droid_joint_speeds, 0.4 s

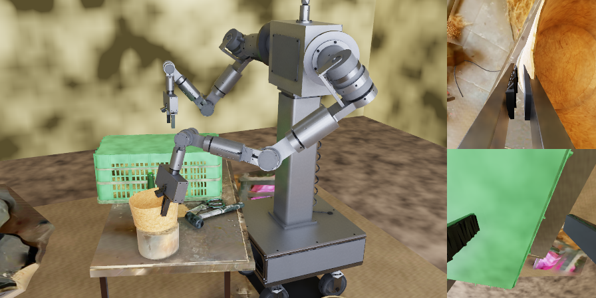R joints 121 -61 -70 -102 9 139 -8, 420 -533 319, 2 0 -100, -1 -100 0, 96. L joints 41 91 -63 -50 -5 86 -50, 644 252 210, 27 -3 -96, 21 -97 9, 6. Camera 942 1736 1013, -32 -88 -34, -94 34 0

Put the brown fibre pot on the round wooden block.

[0.00, 0.00, 0.00, 0.00, 0.00, 0.00, 0.00, 0.00, 0.02, 0.00, 0.00, 0.06, 0.00, -0.08, 0.00, 1.00]
